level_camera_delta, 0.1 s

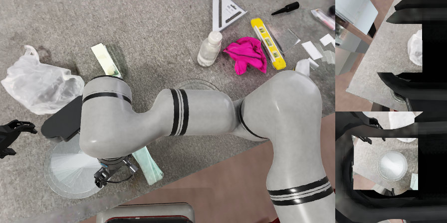R -76 584 54, -9 99 -11, 66 15 74, 62. L -305 584 123, 10 99 12, 65 -15 74, 62. Camera 705, 8 94 34, 100 -9 0

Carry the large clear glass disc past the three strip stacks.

done
